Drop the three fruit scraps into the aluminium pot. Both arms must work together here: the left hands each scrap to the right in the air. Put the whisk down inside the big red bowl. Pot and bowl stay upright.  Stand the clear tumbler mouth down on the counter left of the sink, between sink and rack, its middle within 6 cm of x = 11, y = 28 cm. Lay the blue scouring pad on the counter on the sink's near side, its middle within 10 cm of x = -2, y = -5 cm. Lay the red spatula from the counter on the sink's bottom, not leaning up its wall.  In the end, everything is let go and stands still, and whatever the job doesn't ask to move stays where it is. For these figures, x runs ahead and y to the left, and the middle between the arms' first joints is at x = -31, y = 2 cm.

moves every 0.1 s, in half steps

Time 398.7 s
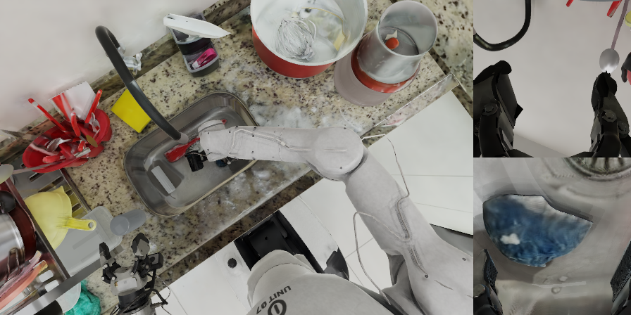C587 R488732274500600499463501593115e555633261 L430645215478500597403500478074e491653089

R504536488
R506532488
R506522488498500499495
R506514488498500499495
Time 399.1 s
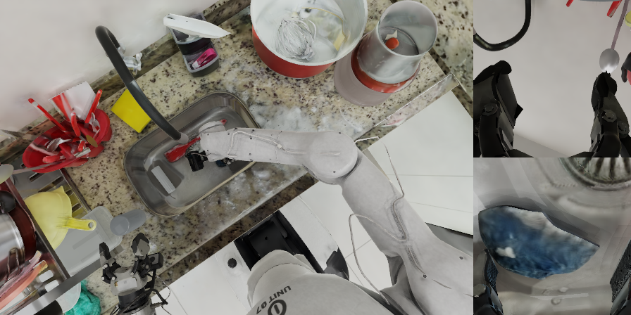C587 R487735274500600499463501593113e554635259 L430645215478500597403500478074e491653089

R506510488496500498493
R505510489496500498493
R507510490498500499493
R503506490498500499493
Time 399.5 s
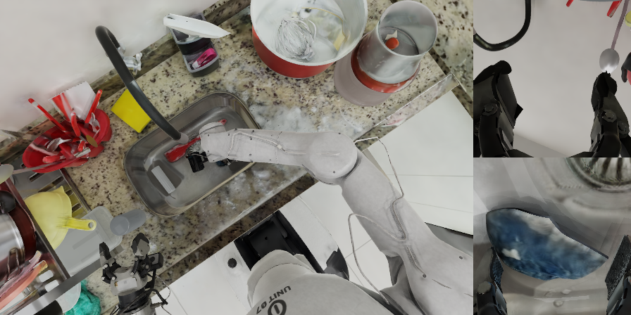C587 R488736273501600499463502593104e554635259 L430645215478500597403500478074e491653089

R503504495498500499493
R503502499500500500493
R501500498500500500493
R500500500500500500493
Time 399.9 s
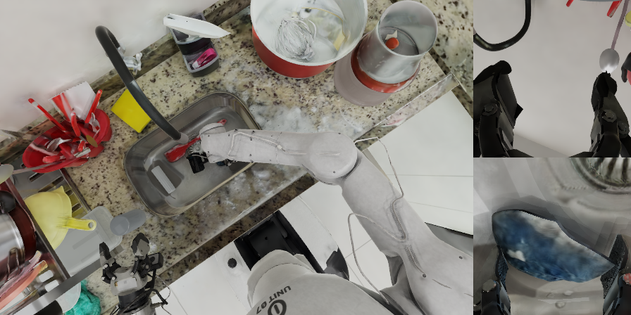C587 R488736273501600498463502593095e554635259 L430645215478500597403500478074e491653089

R500500500500500500493
R500500500500500500493
R501502498500500500493
R501502498500500500493
